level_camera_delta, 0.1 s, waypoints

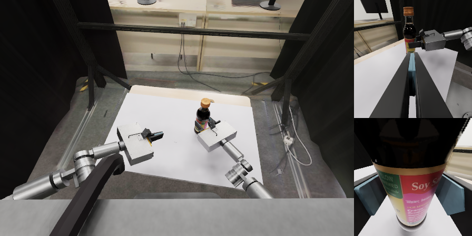R 123 680 468, -49 18 85, 86 1 50, 61. L -73 601 345, 82 34 47, 50 -1 -86, 0. Base. Camera 797, 0 81 58, 100 0 0

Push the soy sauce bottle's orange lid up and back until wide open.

R500500500500500500480 L500499500499499499500 B515504512
